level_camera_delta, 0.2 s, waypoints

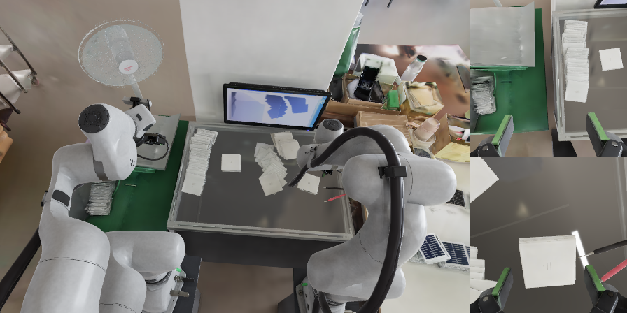R 382 1079 631, 5 100 0, 93 -5 -37, 90. L -280 762 562, 4 88 48, 100 0 -9, 91. Camera 1145, 2 83 55, 100 -3 0

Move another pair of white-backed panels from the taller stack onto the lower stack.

R500479496500497505501 L500500500500500500501
